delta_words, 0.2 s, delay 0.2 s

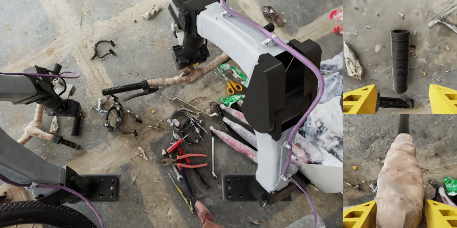R 58 546 328, -3 100 6, 95 0 32, 43. L -420 689 193, -13 99 0, 99 13 -1, 48. Camera 799, 0 97 26, 100 0 0

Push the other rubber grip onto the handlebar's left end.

R left 3 up 1 away 9 tipaway 2 tipleft 1 close 43 L right 0 tipaway 0 close 1
